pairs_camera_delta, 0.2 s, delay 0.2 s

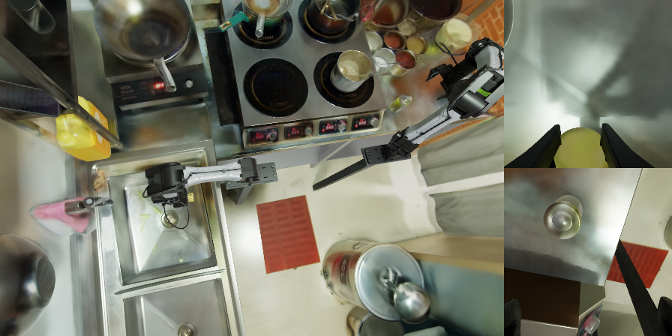R 776 -338 1150, -11 23 97, 40 90 -17, 89. L -350 152 1360, -9 23 97, -18 -96 21, 27. Camera 1415, 10 -23 -97

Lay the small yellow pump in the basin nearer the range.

R: position x=+0 y=+0 z=+0 grip=+1 | L: position x=-2 y=+1 z=+3 rotation rx=-0.1 ry=-0.2 rz=-0.1 grip=-6
